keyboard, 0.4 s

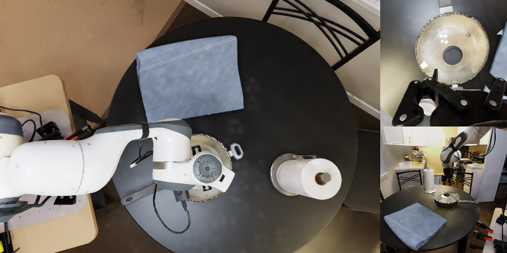R 42 1068 -9, -2 100 1, -26 -1 96, 87. Camera 1293, 1 99 13, 100 -1 0

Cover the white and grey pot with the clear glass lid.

esc
